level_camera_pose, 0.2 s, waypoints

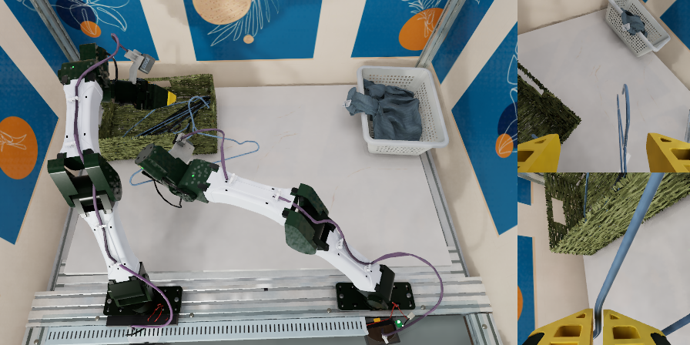R -278 774 476, -53 57 63, 64 75 -14, 4. L -248 676 626, 84 46 30, 53 -51 -68, 53. Camera 971, -1 87 50, 100 1 0
R430693369447557563564575486004 L438669406584546530553449432053

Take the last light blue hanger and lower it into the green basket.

R431691369446557562563576486000 L438670407583546530553449432054
